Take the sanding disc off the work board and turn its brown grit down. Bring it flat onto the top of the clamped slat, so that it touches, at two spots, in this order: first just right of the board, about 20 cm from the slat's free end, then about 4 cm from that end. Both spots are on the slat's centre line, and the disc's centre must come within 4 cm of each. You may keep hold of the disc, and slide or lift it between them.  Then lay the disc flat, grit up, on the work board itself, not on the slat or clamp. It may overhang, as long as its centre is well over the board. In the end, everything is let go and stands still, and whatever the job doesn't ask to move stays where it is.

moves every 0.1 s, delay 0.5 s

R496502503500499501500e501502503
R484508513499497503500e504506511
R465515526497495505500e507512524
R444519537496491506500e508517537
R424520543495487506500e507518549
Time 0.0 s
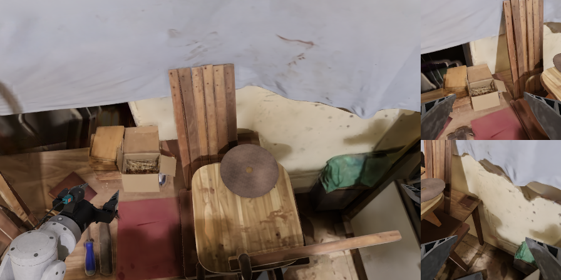C560 R632709344456558569585501553082e629687231 L433706334519557580597499478083e400693212

R407518544494484505500e504516559
R393515540494482502500e498511566
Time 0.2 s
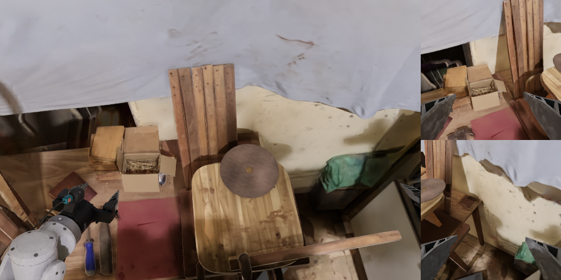C560 R630710346455558568584503554082e630688233 L433706334519557580597499478083e400693212

R384511532494480498500e491503570
R381508520494479493500e484495571
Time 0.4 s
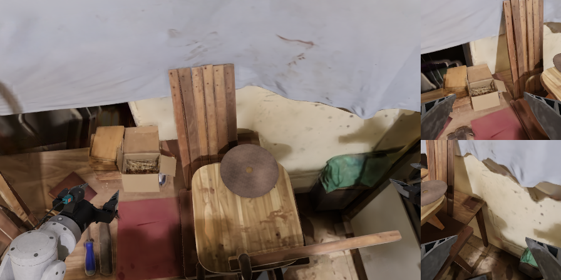C560 R621714353450558564582508557082e631691240 L433706334519557580597499478083e400693212

R386507508495479488500e477488569
R396506498497480485500e472481562
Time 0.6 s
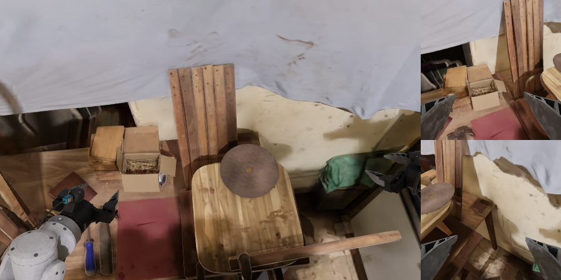C560 R605719362442559556576514564082e632694250 L433706334519557580597499478083e400693212

R412506491499483483500e469476554
R429506486500485482500e468474543
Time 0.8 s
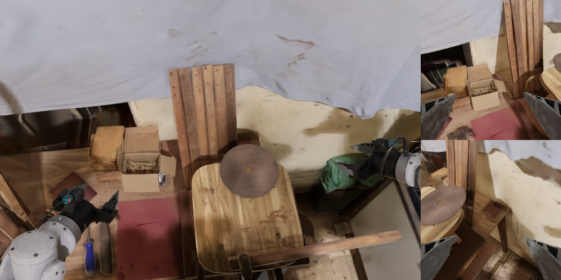C560 R588721368437561548570516570082e631695260 L433706334519557580597499478083e400693212

R446505486501487483500e471475534
R463504489502491486500e476480524
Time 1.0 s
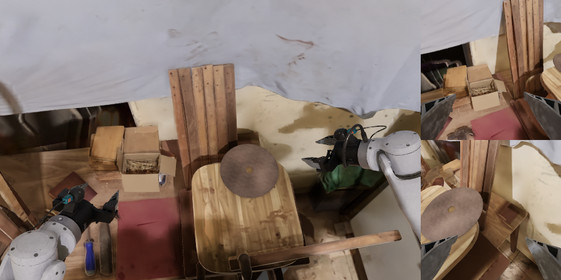C560 R561724371436569534559515580082e627693277 L433706334519557580597499478083e400693212

R479503493502495491500e485487513
R491501497501498497500e494495505
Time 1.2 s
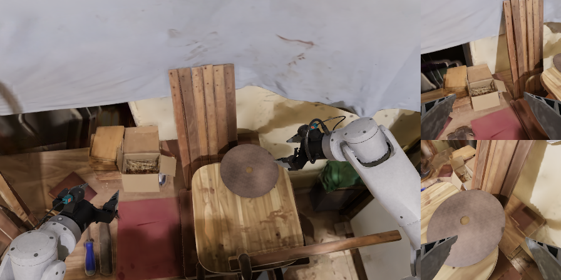C560 R548726371440575528553512584082e623690285 L433706334519557580597499478083e400693212

R498500500
hold
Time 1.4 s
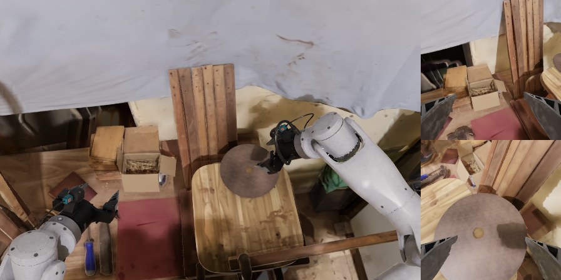C560 R535727368447582522546506589082e617686293 L433706334519557580597499478083e400693212

hold
hold
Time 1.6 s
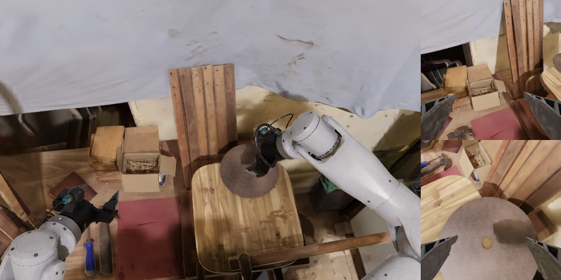C560 R528728366454586520541500591082e613682297 L433706334519557580597499478083e400693212

R488505503499498498500
R477509506497497495500
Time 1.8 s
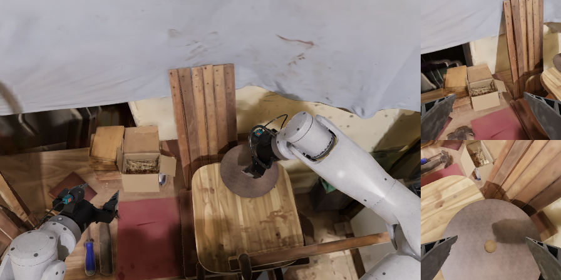C560 R527728366454587520540500592082e612681298 L433706334519557580597499478083e400693212

R468513507496495493500e464480524
R466511509497495492500
R470509509498496493500
R470513508498496494500
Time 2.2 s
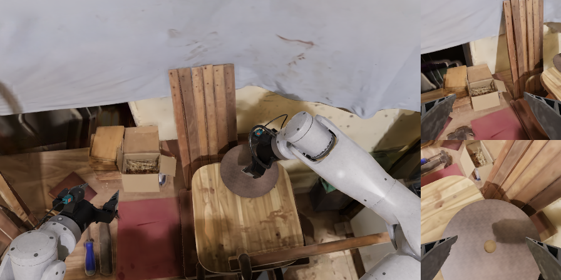C560 R527728366454587520540500592082e611680299 L433706334519557580597499478083e400693212

R470518508498496494500e456484515
R481521503499497495500e469486508
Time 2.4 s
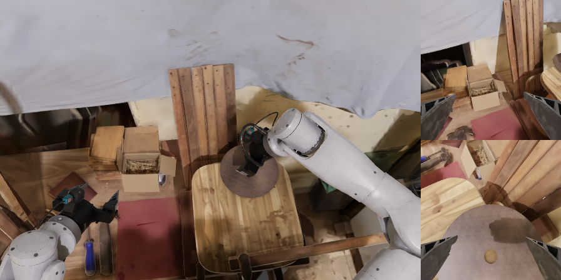C560 R520731368458589516537501593082e604677304 L433706334519557580597499478083e400693212

R496518503501499496500
R502512501
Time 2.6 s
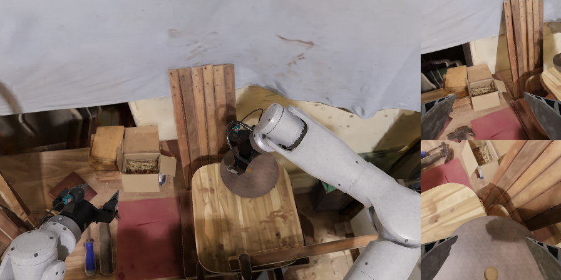C560 R514733370462591513535501594082e596675308 L433706334519557580597499478083e400693212

R503509498
R504506498e498488495
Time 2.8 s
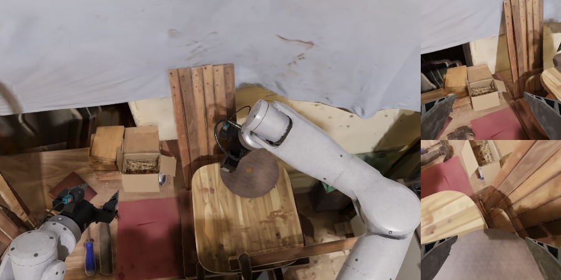C560 R510735371464592511533502594082e591673311 L433706334519557580597499478083e400693212

R506505498e497484494
R510502500
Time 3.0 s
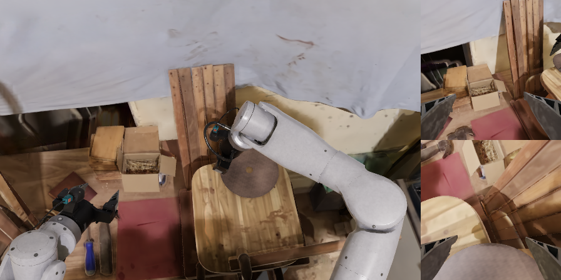C560 R507739372467594511532500595082e586671313 L433706334519557580597499478083e400693212

R509500499
R512500497
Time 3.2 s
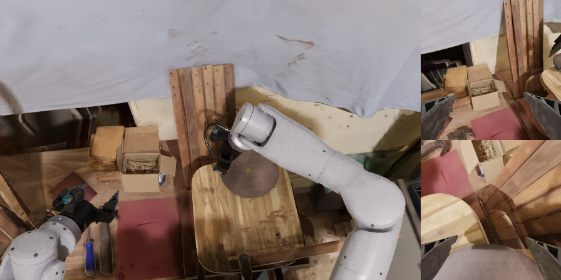C560 R507741372467594510531501595082e585671313 L433706334519557580597499478083e400693212

R516501496e507487491
R518501495e507485489
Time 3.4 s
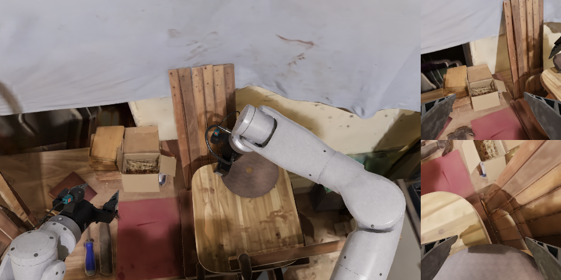C560 R507743371466594509532502595082e585670312 L433706334519557580597499478083e400693212

R520500496
R518500495
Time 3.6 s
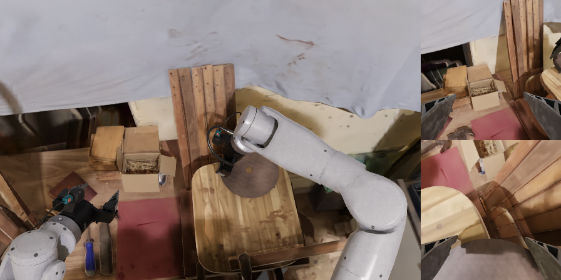C560 R509743371467594510531501595082e586668311 L433706334519557580597499478083e400693212

R518501495
R519501495
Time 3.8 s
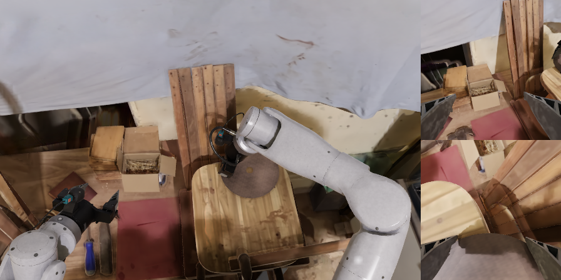C560 R511743370466593510531502595082e587666309 L433706334519557580597499478083e400693212

R519501495e508490489
R519502494e507489489
